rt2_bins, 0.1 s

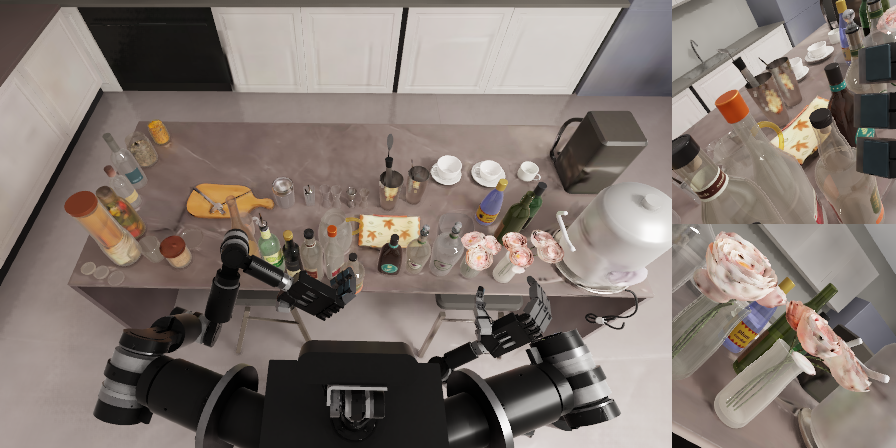R 351 -454 230, 94 3 -35, -3 100 0, 114, tips -112 -40 144, -162 -174 131, -136 -196 131, -109 -214 123. L 371 97 284, 94 -2 -33, -2 -100 0, 73, tips -112 55 138, -128 137 138, -104 157 138, -80 177 130. Camera -153 16 1364, 55 2 -83, 2 -100 -1

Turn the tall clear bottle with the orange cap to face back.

0 128 128 128 128 128 128 0 128 128 128 128 128 128 128 128 128 128 128 128 144 117 131 126 128 145 94 128 128 128 128 128 128 128 128 128 128 128 128
